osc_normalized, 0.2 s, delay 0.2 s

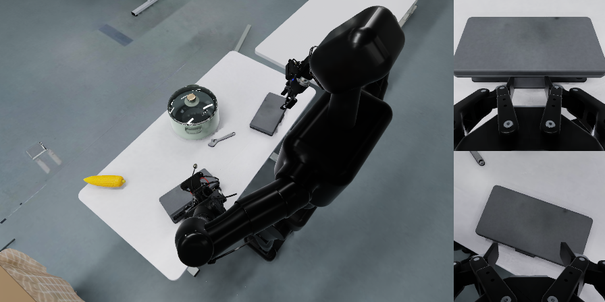R 316 -296 128, 33 22 -92, 55 -83 0, 86. L 285 316 80, 38 -7 -92, -20 -98 0, 49. Camera -53 507 1113, 34 -37 -86, -75 -66 -1

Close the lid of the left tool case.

[0.000, 0.000, 0.000, 0.000, 0.000, 0.000, -0.98, -0.021, 0.004, -0.077, 0.004, 0.031, -0.001, -0.07]
